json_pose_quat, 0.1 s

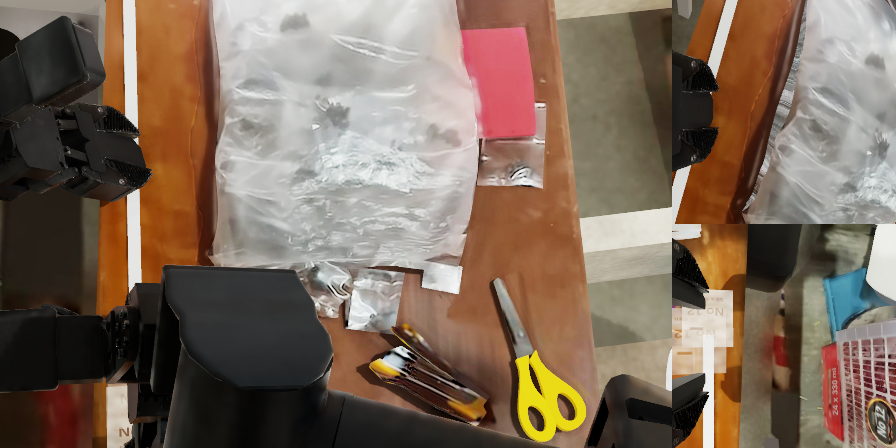R 282 147 29, -6 33 -94, 98 17 0, 59. L 476 186 17, 23 -48 -85, -91 -42 0, 0. Camera 187 -21 917, 27 3 -96, 11 -99 0
{"right": {"position": [0.282, 0.147, 0.029], "rotation": [0.129, -0.633, -0.755, -0.110], "gripper": 0.059}, "left": {"position": [0.476, 0.186, 0.017], "rotation": [0.149, 0.811, -0.516, 0.234], "gripper": 0.000}}

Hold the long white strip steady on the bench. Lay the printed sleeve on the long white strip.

{"right": {"position": [0.277, 0.153, 0.023], "rotation": [0.132, -0.629, -0.758, -0.112], "gripper": 0.048}, "left": {"position": [0.474, 0.187, 0.013], "rotation": [0.147, 0.813, -0.514, 0.230]}}
